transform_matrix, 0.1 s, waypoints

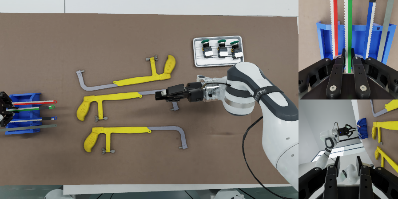R 499 -63 172, -11 99 0, -21 -2 -98, 36. L 452 516 102, -1 0 -100, -100 -8 1, 13. Camera 421 -15 889, 9 -2 -100, -1 -100 2
right matrix: 0.973 -0.206 -0.105 0.499 0.104 -0.019 0.994 -0.063 -0.207 -0.978 0.003 0.172; gripper: 0.036
left matrix: 0.080 -0.997 -0.010 0.452 -0.997 -0.080 -0.001 0.516 0.000 0.010 -1.000 0.102; gripper: 0.013

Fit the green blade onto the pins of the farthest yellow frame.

right matrix: 0.869 -0.481 -0.114 0.499 0.098 -0.059 0.993 -0.064 -0.485 -0.875 -0.004 0.170
left matrix: 0.318 -0.948 0.000 0.447 -0.948 -0.318 0.003 0.492 -0.003 -0.001 -1.000 0.148; gripper: 0.000
